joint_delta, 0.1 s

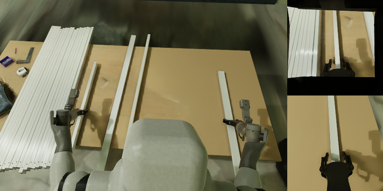R joints 1 20 17 -88 -3 54 28, 481 -415 27, 62 1 -78, 1 -100 0, 61. L joints -2 27 -15 -88 -6 56 -26, 471 451 27, 61 1 -79, 2 -100 0, 43. Camera -69 36 1072, 54 5 -84, 9 -100 0

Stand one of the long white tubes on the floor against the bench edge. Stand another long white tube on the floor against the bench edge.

R589517457578489522501502 L408515551578509520496501
